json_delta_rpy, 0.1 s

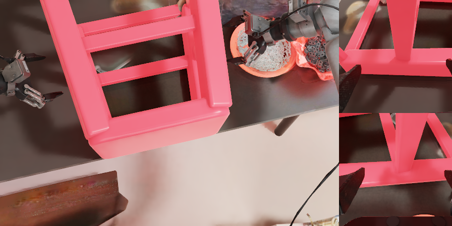R 671 -111 778, 12 76 -63, 99 -6 11, 99. L 592 320 784, 40 -66 -64, -89 -44 -11, 100. Camera 144 44 1755, 33 -1 -94, -3 -100 0

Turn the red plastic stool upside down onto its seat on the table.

{"right": {"position": {"x": 0.8, "y": -0.2, "z": -2.1}, "rotation": {"roll": -0.5, "pitch": 0.8, "yaw": -0.3}, "grip": 1.00}, "left": {"position": {"x": -1.1, "y": -1.2, "z": -2.0}, "rotation": {"roll": -0.1, "pitch": 0.5, "yaw": 0.1}}}
